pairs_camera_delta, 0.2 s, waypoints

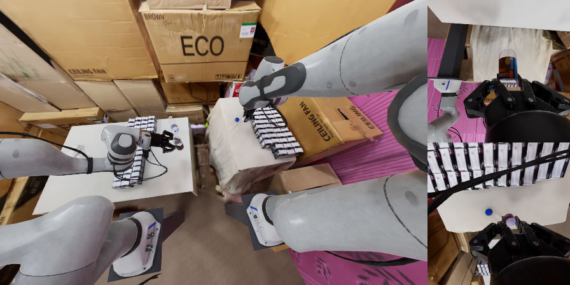R 193 -147 733, -6 44 90, 8 90 -44, 31. L -216 5 735, 77 14 62, -19 -88 43, 47. Camera 904, 7 -44 -89

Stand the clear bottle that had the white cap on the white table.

R: position x=-4 y=+14 z=+25 rotation rx=-0.6 ry=-0.1 rz=+0.4 grip=-30 | L: position x=-39 y=+19 z=+27 rotation rx=+0.0 ry=+0.7 rz=+1.4 grip=-40
